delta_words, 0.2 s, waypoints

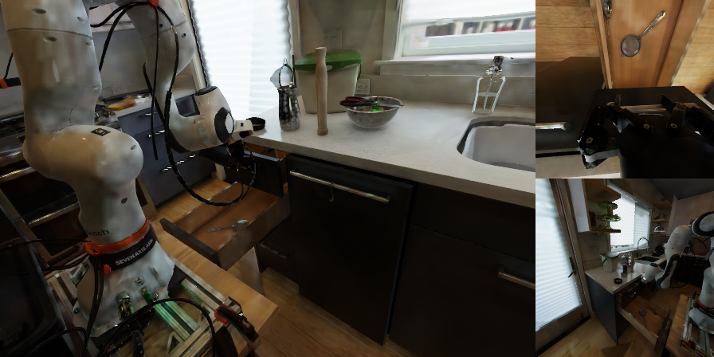R -144 463 867, 15 95 27, -76 -6 65, 85. Camera 370, -6 50 86, 99 13 0

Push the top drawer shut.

R right 30 away 39 tipaway 4 tipright 2
